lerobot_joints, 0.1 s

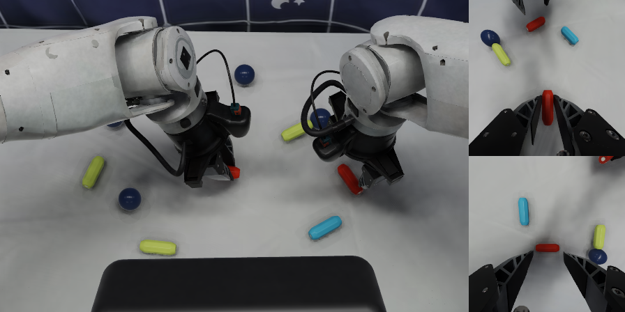R joints 2 -47 -29 -94 9 19 59, 413 -177 61, 0 0 -100, 87 49 0, 52. L joints 13 -61 15 -79 -35 27 -49, 412 13 42, -11 -38 -92, -99 15 5, 18. Camera -1 4 867, 47 0 -88, 1 -100 1
{"right_j1.pos": 2.5, "right_j2.pos": -47.3, "right_j3.pos": -28.9, "right_j4.pos": -93.6, "right_j5.pos": 9.3, "right_j6.pos": 18.6, "right_j7.pos": 59.0, "right_grip.pos": 65, "left_j1.pos": 13.1, "left_j2.pos": -61.1, "left_j3.pos": 15.0, "left_j4.pos": -78.8, "left_j5.pos": -34.6, "left_j6.pos": 27.1, "left_j7.pos": -48.8, "left_grip.pos": 22}

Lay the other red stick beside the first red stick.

{"right_j1.pos": 2.5, "right_j2.pos": -47.3, "right_j3.pos": -28.9, "right_j4.pos": -93.6, "right_j5.pos": 9.3, "right_j6.pos": 18.6, "right_j7.pos": 59.0, "right_grip.pos": 65, "left_j1.pos": 11.0, "left_j2.pos": -61.4, "left_j3.pos": 18.8, "left_j4.pos": -83.9, "left_j5.pos": -33.6, "left_j6.pos": 24.8, "left_j7.pos": -45.7, "left_grip.pos": 0}
